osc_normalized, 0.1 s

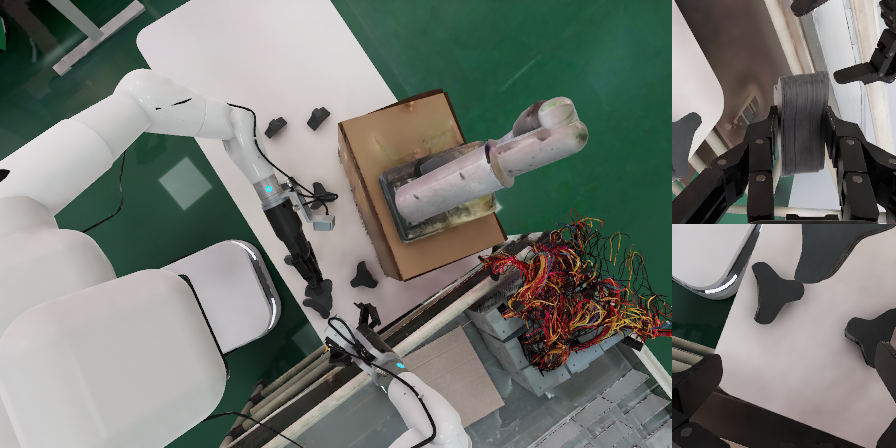R 344 -188 214, -21 37 -91, 87 50 0, 97. L 322 -86 221, 5 -96 -29, -28 -29 92, 30. Camera 390 -27 1220, 3 7 -100, 92 -40 0

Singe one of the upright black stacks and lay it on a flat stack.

[0.003, -0.001, 0.002, 0.000, 0.000, 0.000, -1.00, -0.039, -0.064, -0.161, 0.006, 0.091, 0.117, 1.00]
